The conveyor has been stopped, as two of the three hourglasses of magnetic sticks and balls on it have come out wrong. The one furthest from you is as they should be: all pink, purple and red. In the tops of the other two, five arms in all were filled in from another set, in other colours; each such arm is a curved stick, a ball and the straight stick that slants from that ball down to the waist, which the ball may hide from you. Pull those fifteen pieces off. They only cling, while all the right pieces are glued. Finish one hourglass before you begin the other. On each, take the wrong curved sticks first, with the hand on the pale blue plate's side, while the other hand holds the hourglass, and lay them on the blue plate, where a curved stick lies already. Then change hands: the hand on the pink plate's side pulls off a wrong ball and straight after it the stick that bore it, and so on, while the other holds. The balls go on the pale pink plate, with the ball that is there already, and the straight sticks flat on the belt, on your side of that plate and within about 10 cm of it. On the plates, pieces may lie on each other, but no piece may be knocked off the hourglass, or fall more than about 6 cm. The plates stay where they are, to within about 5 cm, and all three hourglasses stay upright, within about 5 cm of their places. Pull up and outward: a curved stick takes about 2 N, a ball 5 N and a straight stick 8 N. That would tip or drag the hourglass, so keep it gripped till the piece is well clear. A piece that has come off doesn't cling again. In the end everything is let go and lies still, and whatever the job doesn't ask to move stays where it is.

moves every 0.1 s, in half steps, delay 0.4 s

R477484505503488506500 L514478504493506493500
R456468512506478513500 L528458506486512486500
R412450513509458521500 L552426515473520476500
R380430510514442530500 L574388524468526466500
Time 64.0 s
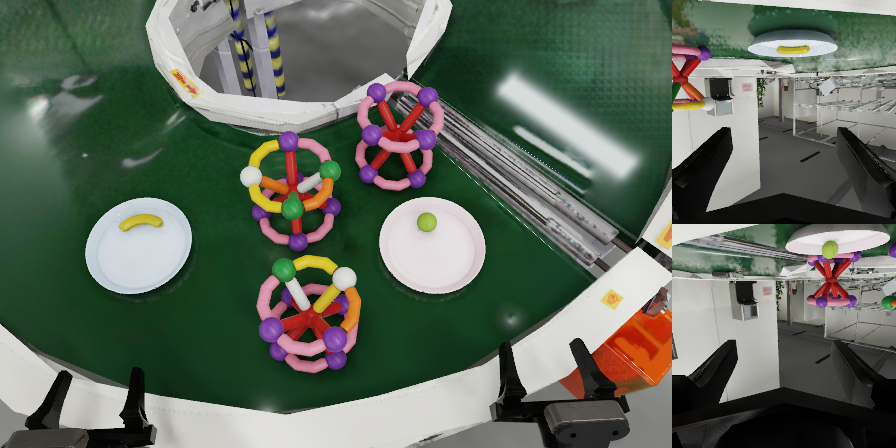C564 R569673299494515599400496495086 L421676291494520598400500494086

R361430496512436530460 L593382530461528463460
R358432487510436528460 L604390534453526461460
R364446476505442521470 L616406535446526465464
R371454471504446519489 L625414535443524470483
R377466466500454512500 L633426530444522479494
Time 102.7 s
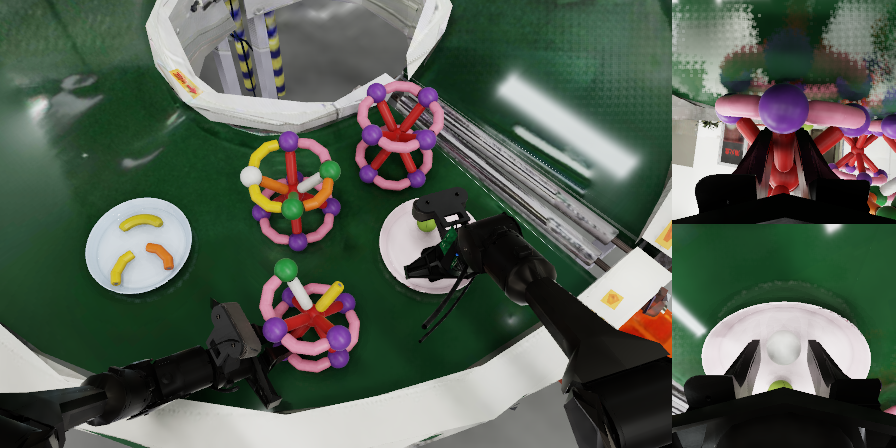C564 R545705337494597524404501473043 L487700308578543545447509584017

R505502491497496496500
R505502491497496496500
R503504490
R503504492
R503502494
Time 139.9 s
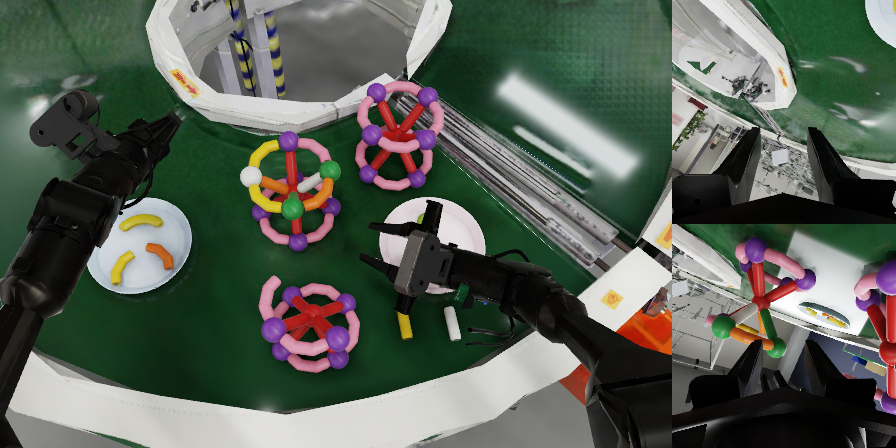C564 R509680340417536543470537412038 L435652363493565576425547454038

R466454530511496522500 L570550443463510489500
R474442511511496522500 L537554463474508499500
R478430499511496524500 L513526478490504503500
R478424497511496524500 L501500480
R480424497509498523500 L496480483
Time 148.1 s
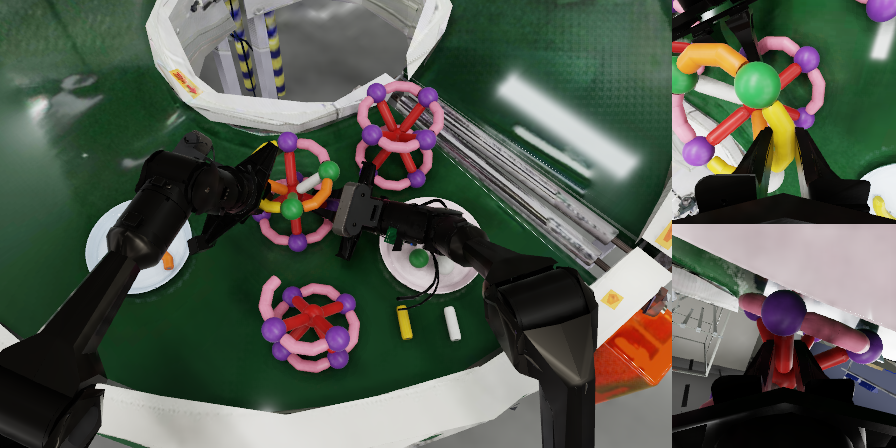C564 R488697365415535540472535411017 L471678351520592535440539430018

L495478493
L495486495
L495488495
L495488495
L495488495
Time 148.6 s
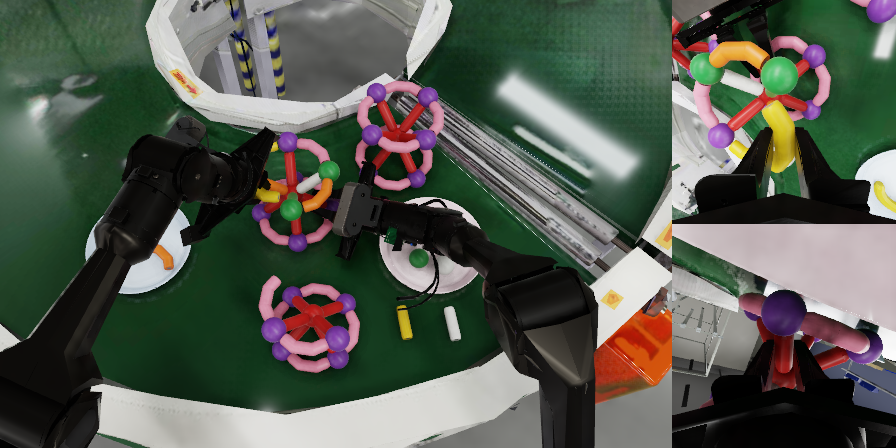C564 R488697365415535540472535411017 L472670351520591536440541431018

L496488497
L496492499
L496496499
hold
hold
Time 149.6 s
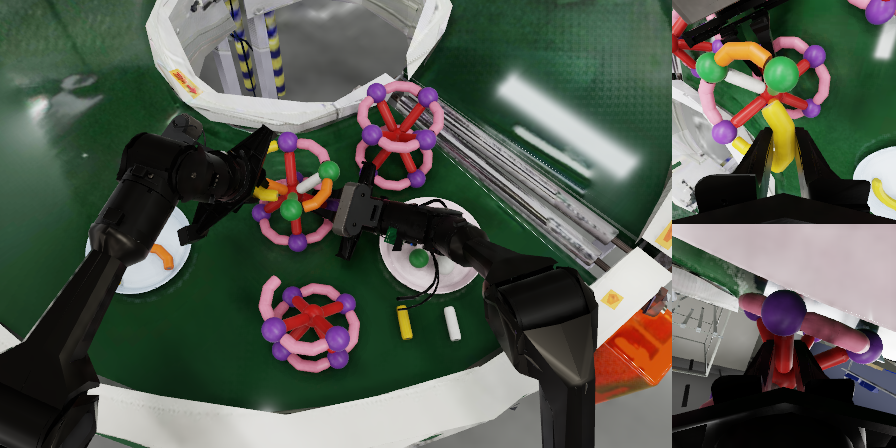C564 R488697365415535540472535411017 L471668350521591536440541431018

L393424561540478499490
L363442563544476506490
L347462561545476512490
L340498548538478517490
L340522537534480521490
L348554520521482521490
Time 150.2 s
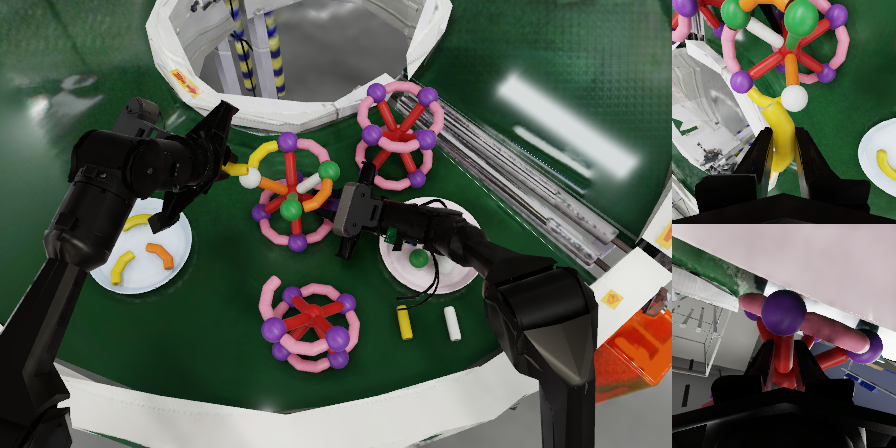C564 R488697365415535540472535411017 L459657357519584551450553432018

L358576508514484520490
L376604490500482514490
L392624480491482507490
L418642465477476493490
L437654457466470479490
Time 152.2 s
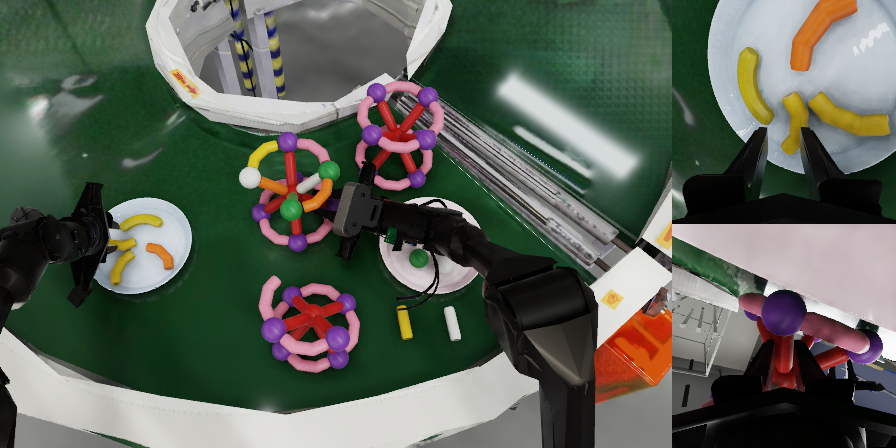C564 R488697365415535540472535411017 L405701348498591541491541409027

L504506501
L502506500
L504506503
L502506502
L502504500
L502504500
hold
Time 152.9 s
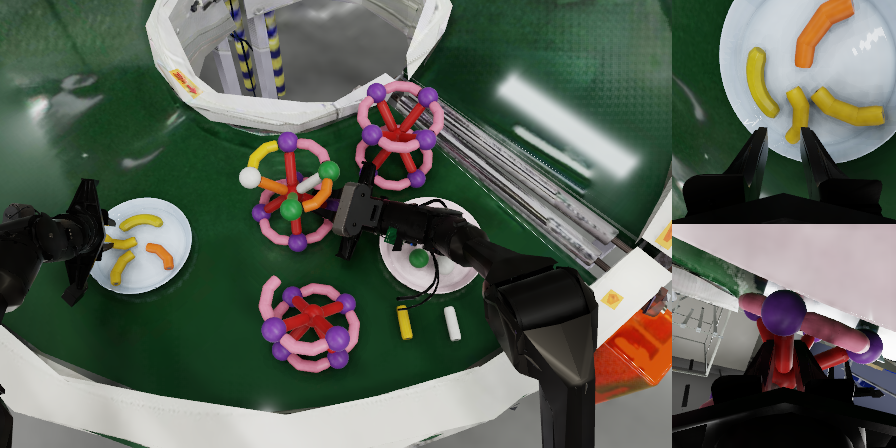C564 R488697365415535540472535411017 L405698347497591542490541409027

hold
hold
hold
hold
L521476513503516506500
L543450524506532513500
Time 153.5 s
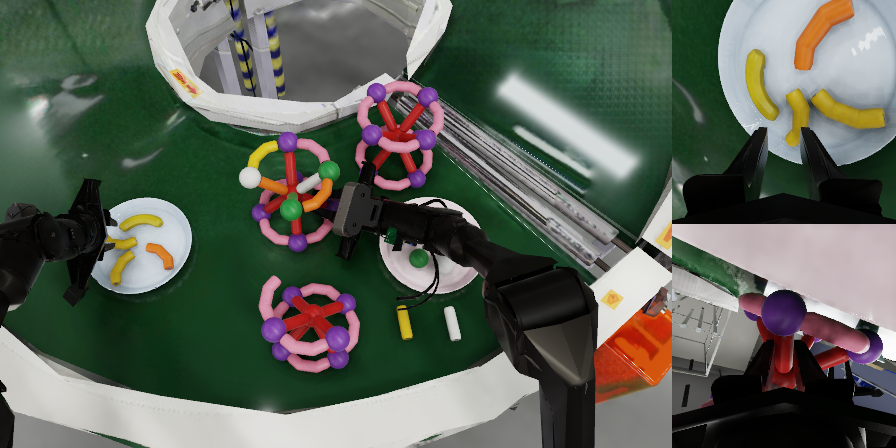C564 R488697365415535540472535411017 L405699347497591541490541409027

L578422536509560523500
L604404540512580532500
L622394536515592540505
L631392531517598543505
L636396522519598543500
L637400514521598543500
L643412503523596541500
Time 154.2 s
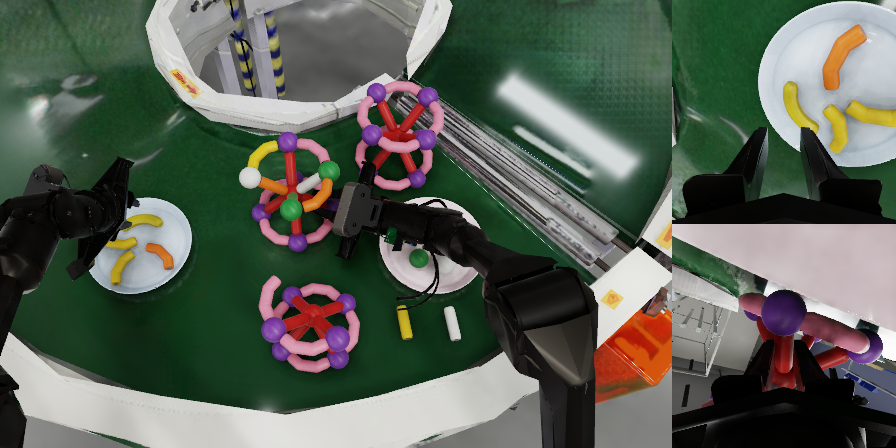C564 R488697365415535540472535411017 L418688354502589545456541420028

L644418495523596541500
L647420485527598544500
L649420475528598544500
L650436465529598542500
L650452461529596540500
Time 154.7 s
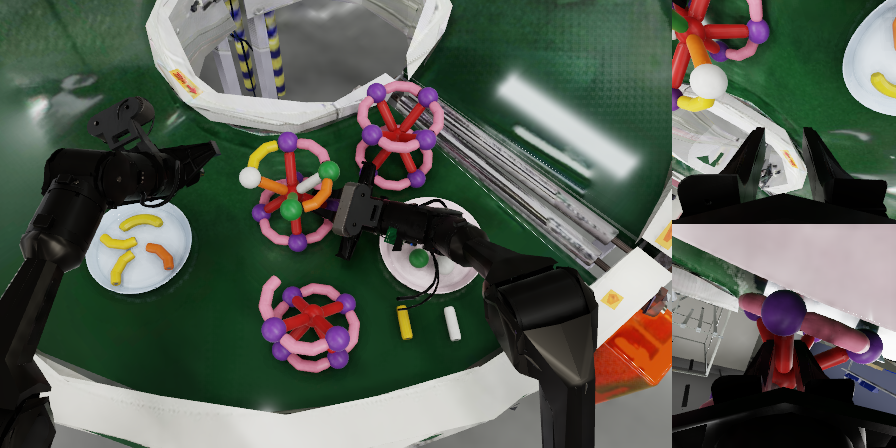C564 R488697365415535540472535411017 L447669359512585551407528475031

L632492463520580533500
L615524469512566528500
L573544479502538516500
L540550489495520509500
L515526496496506501500
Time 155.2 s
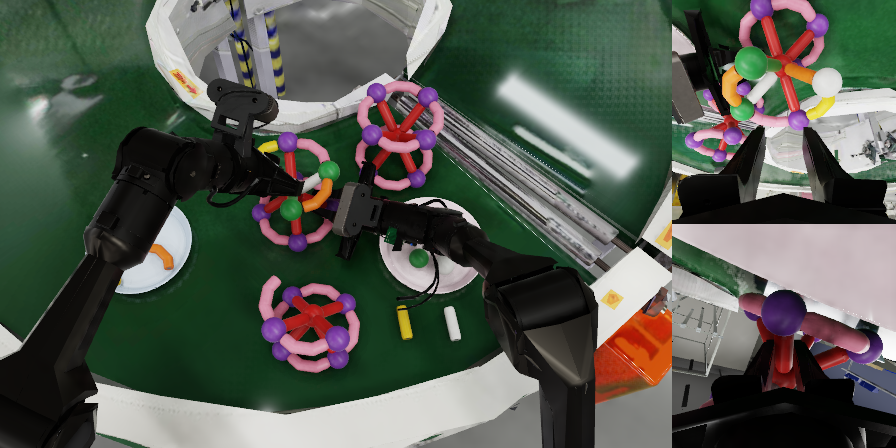C564 R488697365415535540472535411017 L479657354525582551410500544031

L504504499
L502490498
L502486498
L502494498500502498500
L500504498498500500500
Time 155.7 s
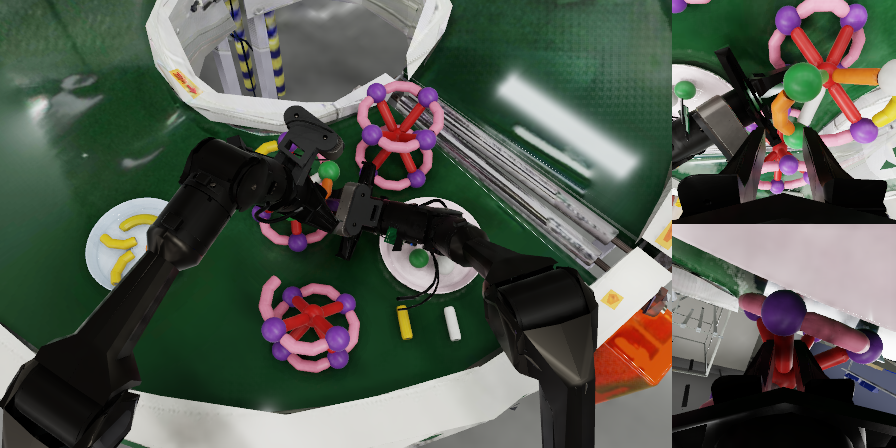C564 R488697365415535540472535411017 L491668351526586543424491564031

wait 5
L506508503
L507516509
L512530516
L517536522
L519536525
L517532522
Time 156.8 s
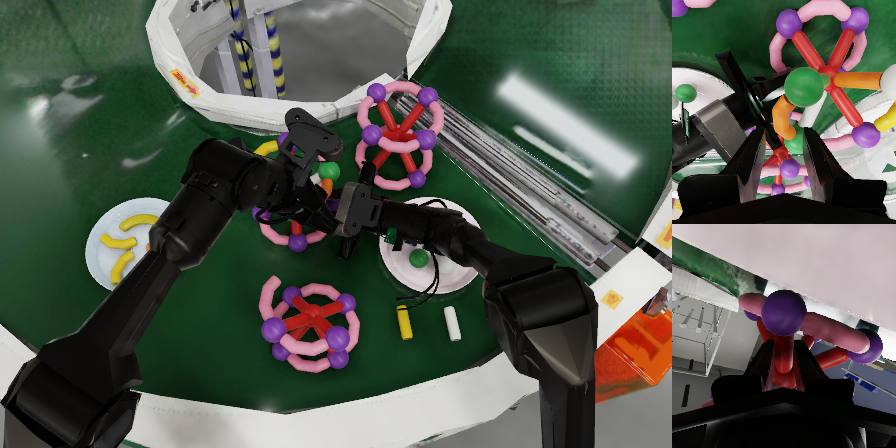C564 R488697365415535540472535411017 L491669351526587542424492564031

L514522516
L513514512
L509504507504500497470
L509498505504502499470
L507494505504500499481
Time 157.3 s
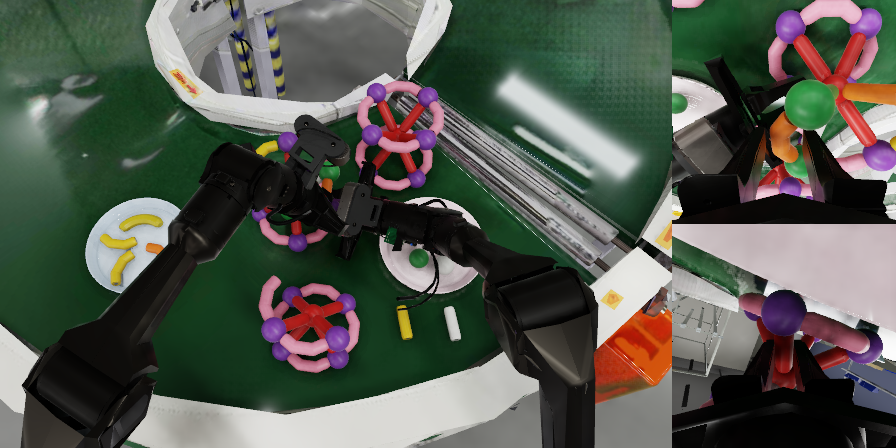C564 R488697365415535540472535411017 L493677354525588541424492564031

L501492508504500499483
L501490508504500499483
L501490508504500499483
L503484506
L503476504
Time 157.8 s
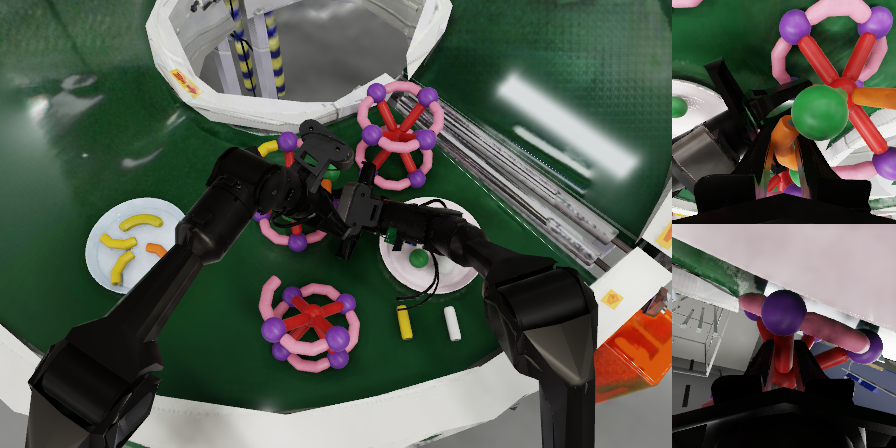C564 R488697365415535540472535411017 L494679354526588541424492565018

L502456500
L501436496
L499430494504498497490
L495436491
L493460489
L495476489
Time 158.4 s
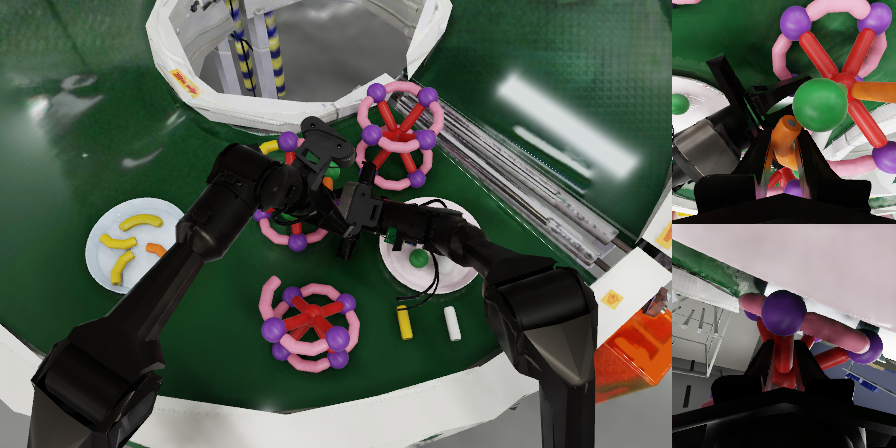C564 R488697365415535540472534410017 L495677354526588541425492565018

L495486491
L497490494
L497490494
L497490494
L499492496
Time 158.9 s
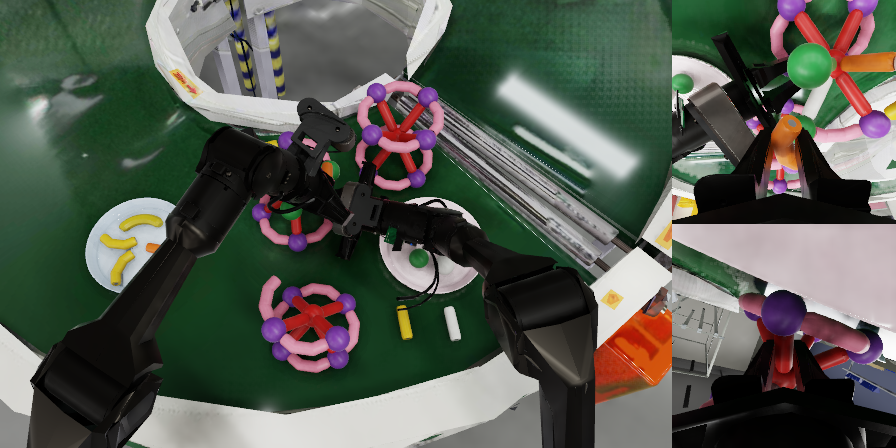C564 R488697365415535540472534410017 L495668354527586543424492565018

L499494496
L500496498
hold
hold
hold
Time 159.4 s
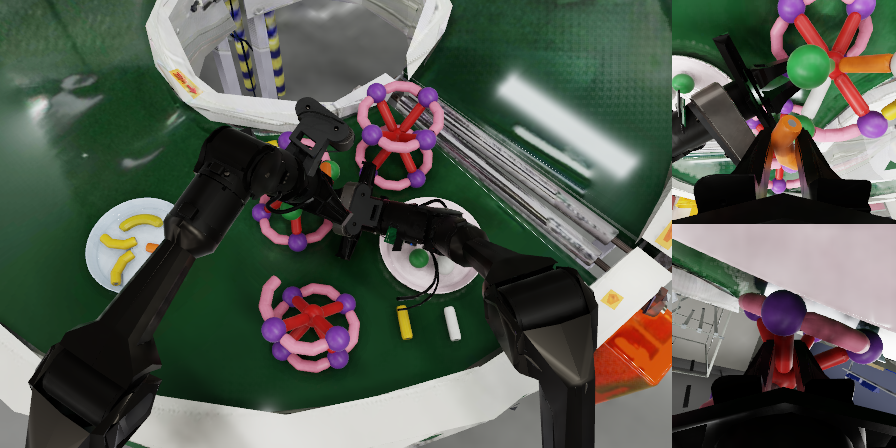C564 R488697365415535540472534411017 L494667354527586543424492564018

hold
L500468514509502495490
L498436528519504490490
L472412545529512492490
L447402553533518494490
L402446554526522503490
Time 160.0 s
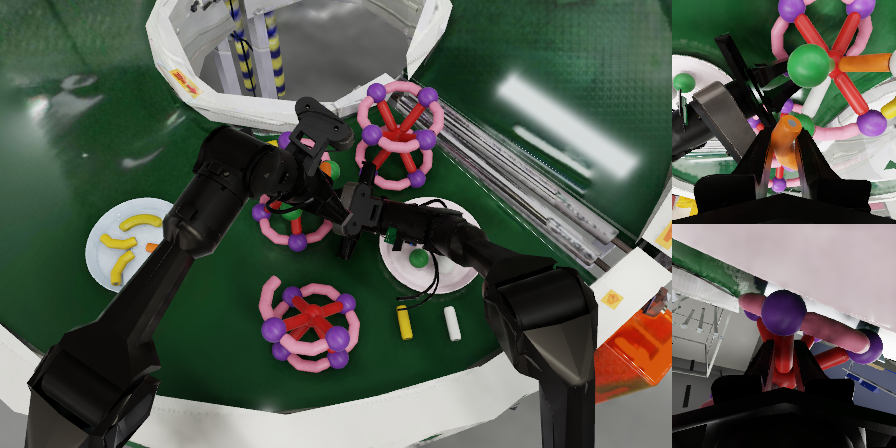C564 R488697365415535540472535411017 L494666354527586543424492564018

L373494546515526510490
L359542528504526515490
L358570518496526516490
L365584498492526511490
L371588483489524507490
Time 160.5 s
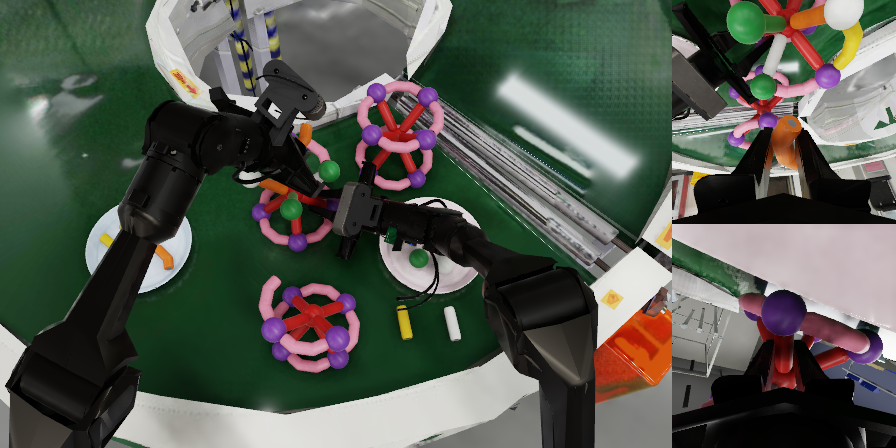C564 R488697365415535540472535411017 L485653361533578552430483569018

L380592464488524500490
L387594453486524496490
L397596438485522490490
L405598427486522486490
L420596419486518482490
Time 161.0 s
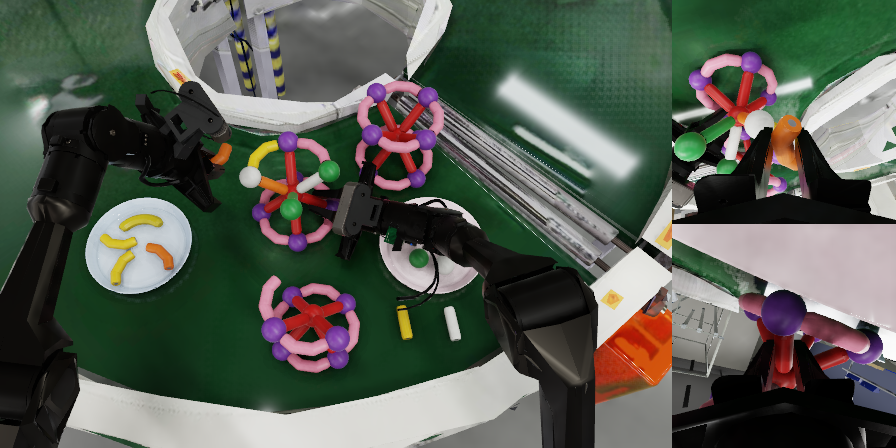C564 R488697365415535540472535411017 L453668361532585542445481581018

L433594414487514478490
L456586422487508478490
L475582428485504476490
L497576445485502478490
L512576457484500480490
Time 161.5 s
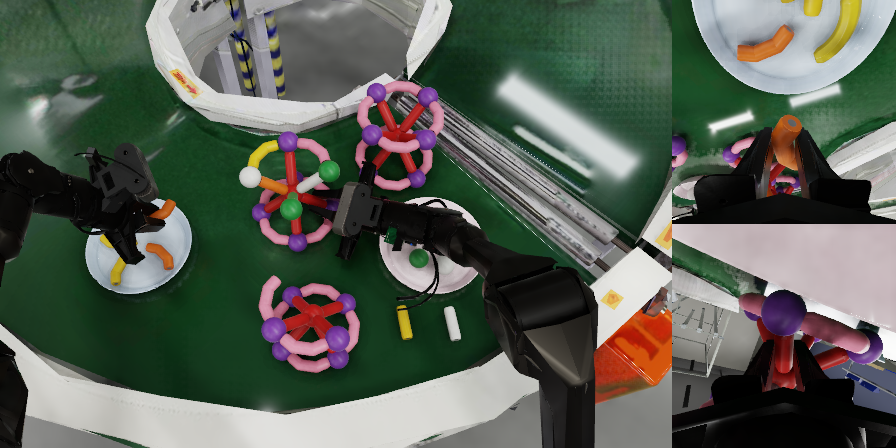C564 R488697365415535540472535411017 L430686347539587530456489589018

L520566470484500480490
L525558475484500480490
L525534479486500482514
L525516481488500482509
L495484491499498496507
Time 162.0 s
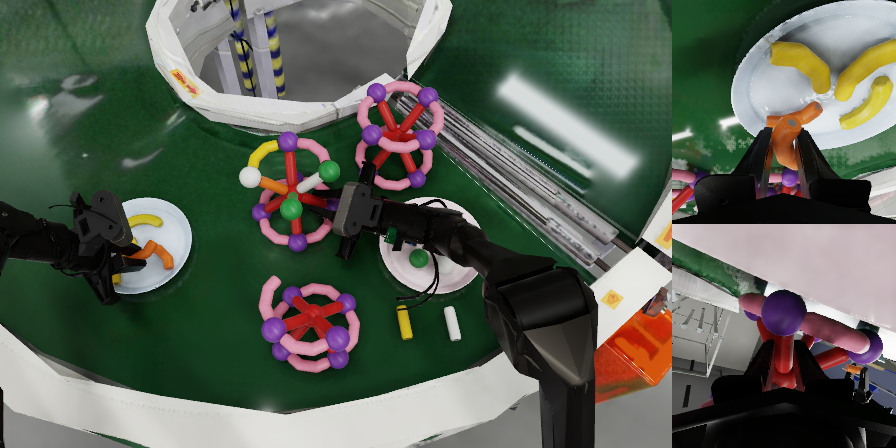C564 R488697365415535540472535411017 L422700338543586526457494590018

L463456503509496507500
L469462502507496505500
L489482494
L508506487491498489500
L518514484490500487500
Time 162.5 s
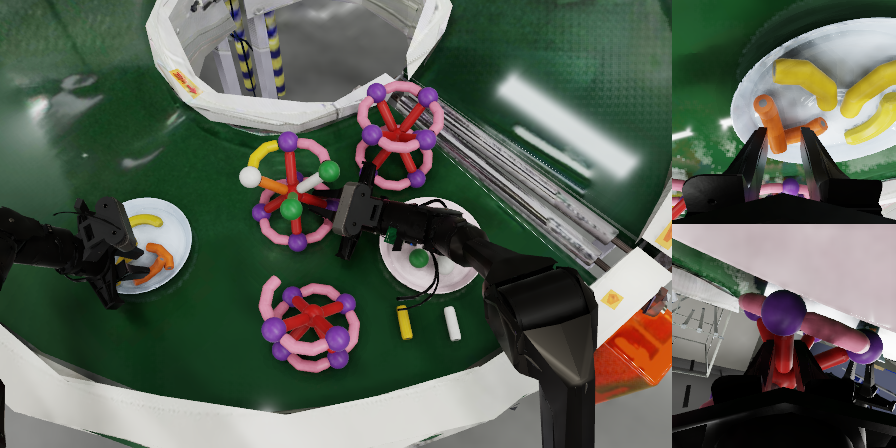C564 R488697365415535540472535411017 L420702338542587527457493590027

L518516484490500487500
L518516484490500487500
L518514486490500487500
L516512488491500489500
L511508491495500493500
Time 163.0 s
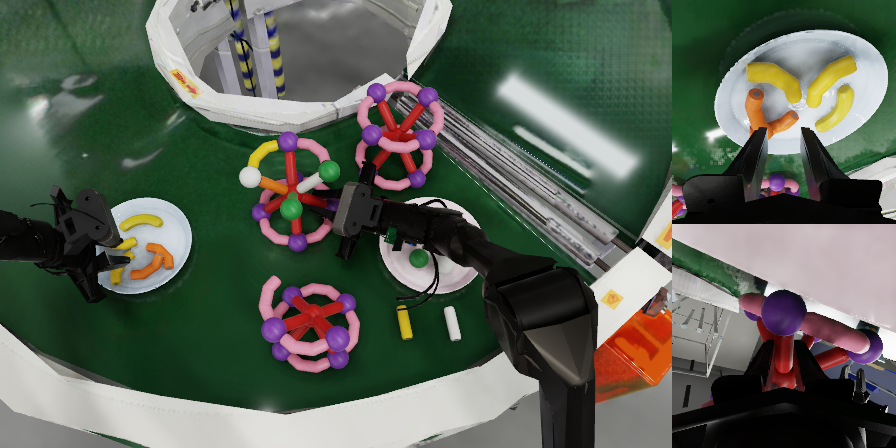C564 R488697365415535540472535411017 L415696340535587533456484589027

L507504495
L503502496
hold
hold
hold
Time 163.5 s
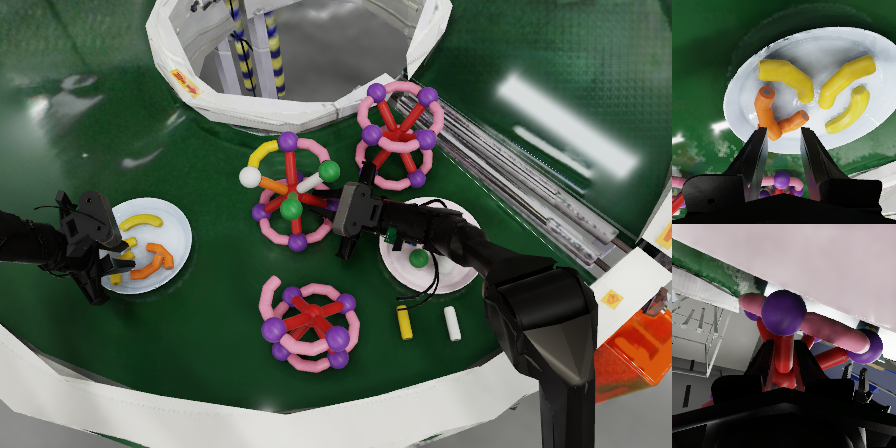C564 R488697365415535540472535411017 L417698338540587530455490589027

L506472517502496502500
L510444534506494503500
L520404559512484504500
L533376575516478504500
L548360583518470500507
L559354586519466496507
L573362586519464490500
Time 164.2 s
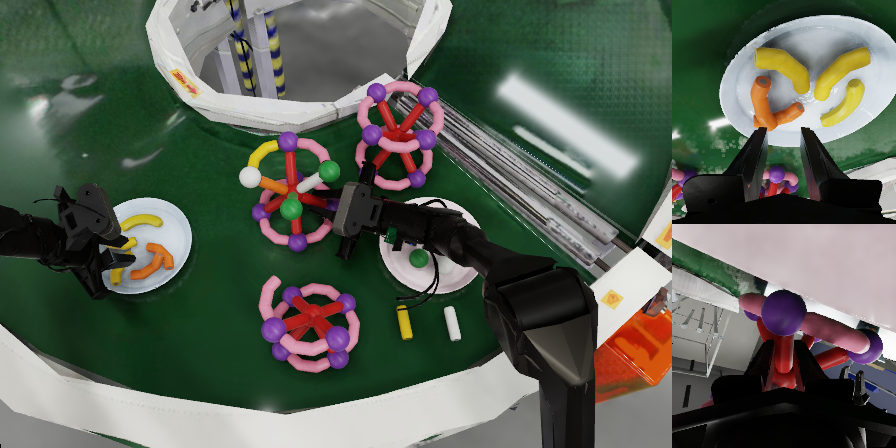C564 R488697365415535540472535411017 L418694341539586531452490587027

L581368587520462486500
L595382587520464483500
L608388587523464479500
L618408582523472477500
L625422579525476477500
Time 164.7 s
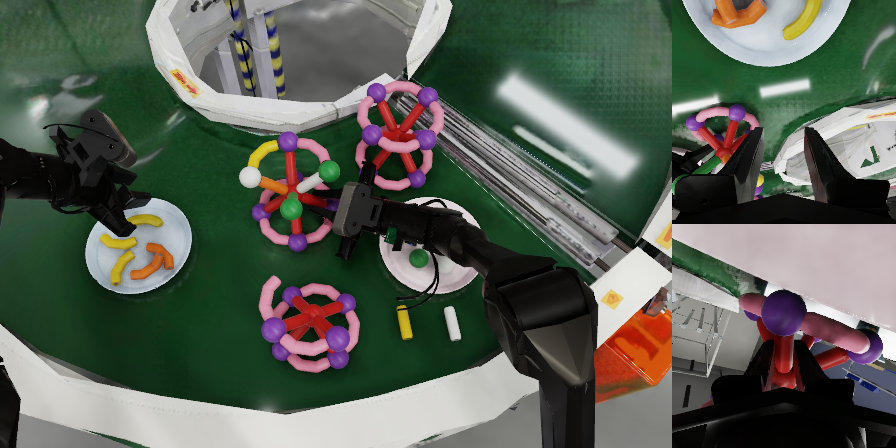C564 R488697365415535540472535411017 L429669357534583545436485576033

L614460571522486483500
L603488562518492488500
L570512537509498495500
L546522520504502501500
L520496517510500501500
